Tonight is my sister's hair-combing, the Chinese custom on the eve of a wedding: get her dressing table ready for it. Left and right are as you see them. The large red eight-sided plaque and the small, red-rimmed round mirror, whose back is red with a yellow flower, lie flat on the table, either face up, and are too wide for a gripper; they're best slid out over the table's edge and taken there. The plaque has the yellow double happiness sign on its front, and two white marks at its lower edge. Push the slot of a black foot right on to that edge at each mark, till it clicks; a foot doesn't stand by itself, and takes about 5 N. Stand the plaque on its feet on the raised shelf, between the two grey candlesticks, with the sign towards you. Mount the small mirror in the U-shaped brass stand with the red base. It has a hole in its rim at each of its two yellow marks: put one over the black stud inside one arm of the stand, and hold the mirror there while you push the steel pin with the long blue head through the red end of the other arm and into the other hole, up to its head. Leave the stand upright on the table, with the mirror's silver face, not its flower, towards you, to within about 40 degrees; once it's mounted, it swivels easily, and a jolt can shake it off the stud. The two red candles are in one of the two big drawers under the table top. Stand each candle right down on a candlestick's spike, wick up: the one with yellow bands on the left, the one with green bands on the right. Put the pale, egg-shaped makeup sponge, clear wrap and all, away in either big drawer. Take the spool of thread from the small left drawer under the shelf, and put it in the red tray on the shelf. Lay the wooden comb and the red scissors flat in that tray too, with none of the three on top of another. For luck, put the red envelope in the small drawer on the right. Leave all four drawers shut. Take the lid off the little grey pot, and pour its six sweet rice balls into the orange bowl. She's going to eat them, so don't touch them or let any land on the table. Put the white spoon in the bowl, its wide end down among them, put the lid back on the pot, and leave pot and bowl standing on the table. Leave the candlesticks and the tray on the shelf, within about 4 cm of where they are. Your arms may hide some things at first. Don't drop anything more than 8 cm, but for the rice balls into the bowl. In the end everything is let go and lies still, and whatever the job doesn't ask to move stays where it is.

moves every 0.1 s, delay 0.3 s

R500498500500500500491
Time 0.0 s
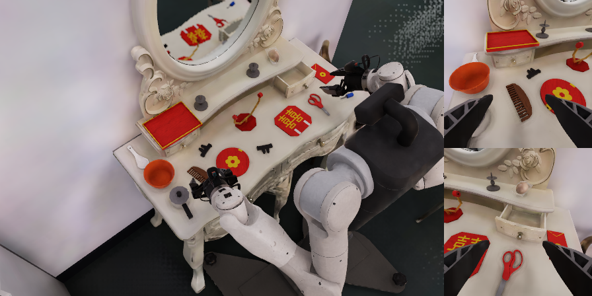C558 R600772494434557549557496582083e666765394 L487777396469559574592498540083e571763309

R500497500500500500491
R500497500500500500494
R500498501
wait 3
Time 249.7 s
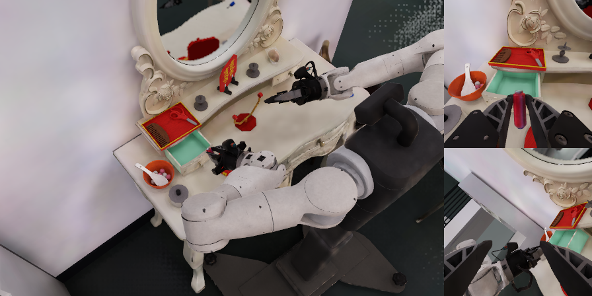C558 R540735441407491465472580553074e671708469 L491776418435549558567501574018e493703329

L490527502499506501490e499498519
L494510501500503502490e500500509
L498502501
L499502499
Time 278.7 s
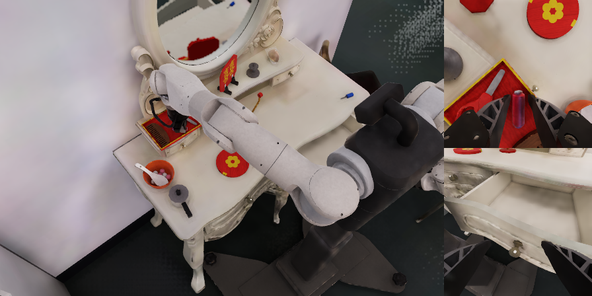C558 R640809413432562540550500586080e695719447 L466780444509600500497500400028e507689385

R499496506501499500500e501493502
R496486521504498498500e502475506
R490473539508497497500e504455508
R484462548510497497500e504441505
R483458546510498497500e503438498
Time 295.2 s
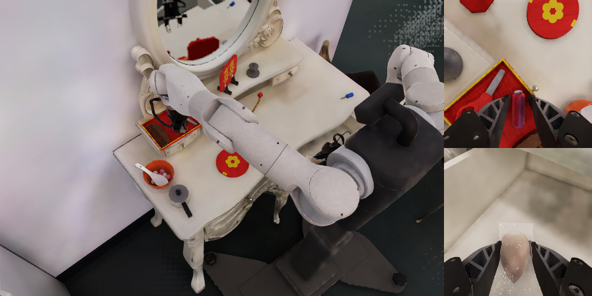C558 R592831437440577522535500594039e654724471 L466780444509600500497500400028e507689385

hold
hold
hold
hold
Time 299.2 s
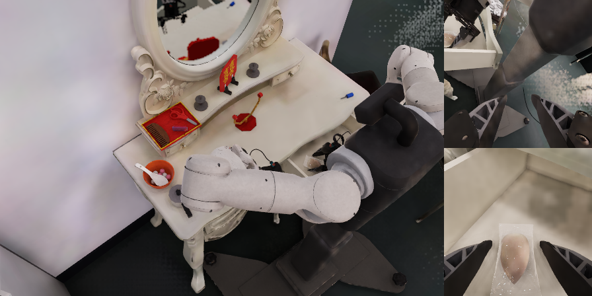C558 R592831437439576522535500594075e654724471 L559789376574565480522449417039e493685343

L506497496e500501498
L502499499
hold
hold
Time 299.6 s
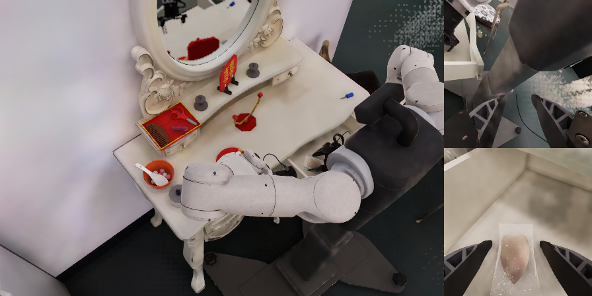C558 R592831437439576522535500594075e654724471 L569784371577560478519445419039e493686339

hold
L500502501e500501501
L502505504502498500500e499503500
L504509510505496500500e499506500
L506512513506494500500e498509499
L508514517507492500500e498513498
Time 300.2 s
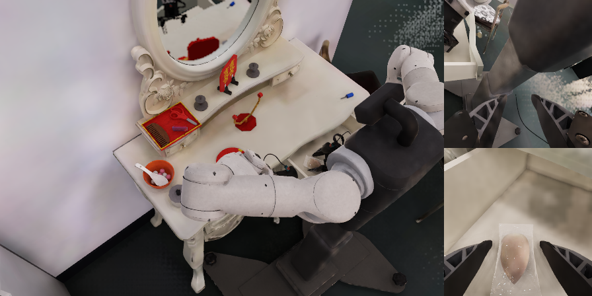C558 R592831437439576522535500594075e654724471 L570784371577560479520446418039e493686339

L509516522509490500500e498516498
L509518526510488499500e498518497
L507518529510486499500e498520496
L504519531510483500500e499520495
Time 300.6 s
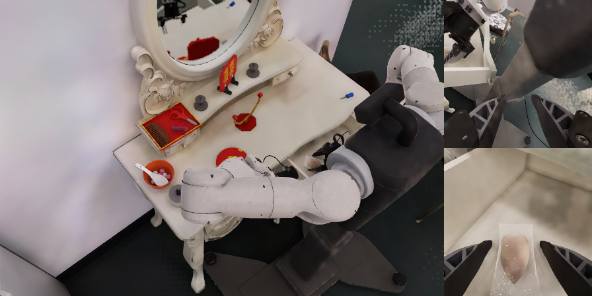C558 R592831437439576522535500594075e654724471 L572790378579562493529454416039e492690338

L502518532510481501500e500521493
L498517531510479501500e500522492
L493516530510477501500e501522491
L488516526508476501500e502522490
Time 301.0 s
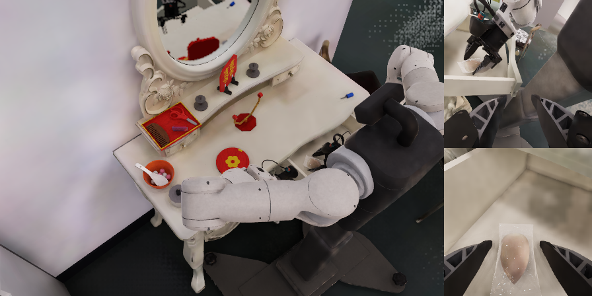C558 R592831437439576522535500594075e654724471 L574797391577561521548467418039e492698337

L483515522507475502500e503521488
L477515518506474502500e504520487
L472516512504473502500e505519487
L467517505502473503500e505518486
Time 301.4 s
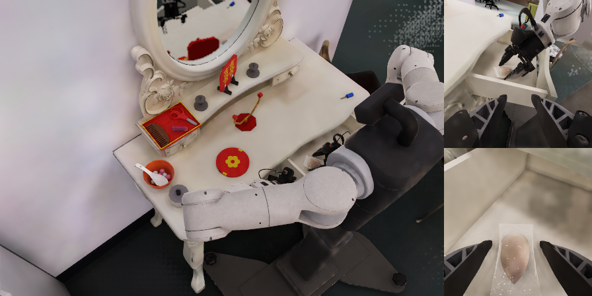C558 R592831437439576522535500594075e654724471 L570803404562557553574479436039e492707333

L465516497501474504500e506516486
L464515490500474504500e506514486
L464515484499475504500e506513486
L465515479498477504500e506511487
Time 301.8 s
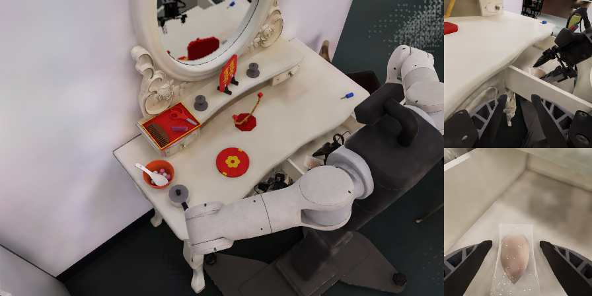C558 R592831437439576522535500594075e654724471 L557809408533556576594486469039e494714327

L467514475497478504500e506510488
L470513473497480504500e506508489
L475511472497483504500e505507490
L478509474497486503500e505505491
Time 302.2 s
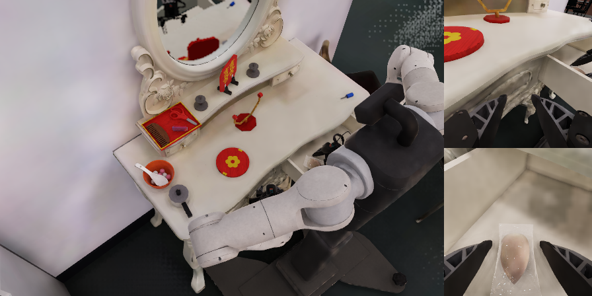C558 R592831437439576522535500594075e654724471 L542815402501558581600492504039e497719322

L483507478497489502500e504503493
L487505483498491502500e503503495
L493503489499495502500e502502497
L498501496e501501499
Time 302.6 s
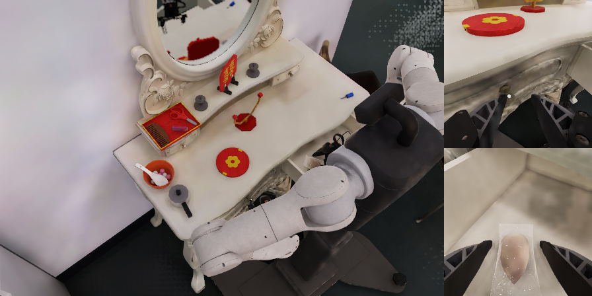C558 R592831437439576522535500594075e654724471 L532819391479561577596498528039e499721318

hold
hold
hold
hold
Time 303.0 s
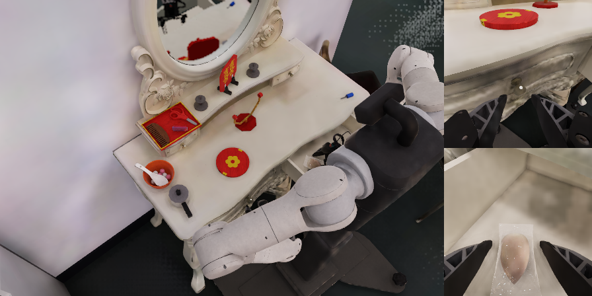C558 R592831437439576522535500594075e654724471 L529820387473561574594500534039e499722317

L499503503
L498506506
L498506508
L499505507
L499505506
L500505506
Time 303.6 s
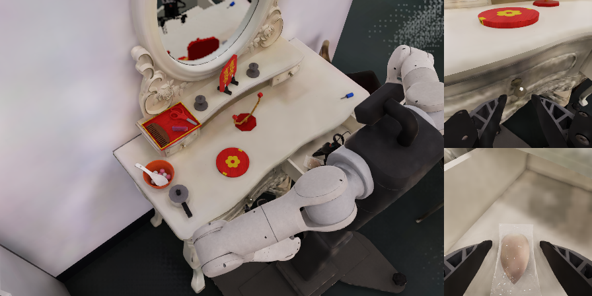C558 R592831437439576522535500594075e654724471 L529821389473561574594501534039e499723318

L500504504
L499503504
L499503504
L500503505
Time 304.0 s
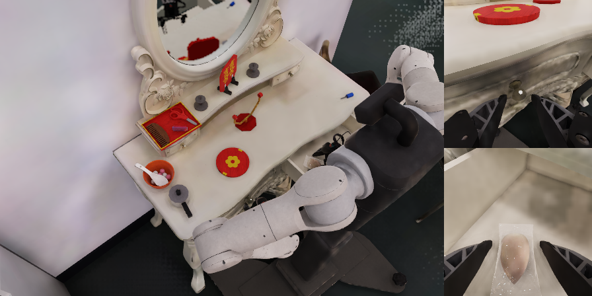C558 R592831437439576522535500594075e654724471 L528823391473561574594501534039e499724321

L500503504
L500503504
L500503504
L499503504
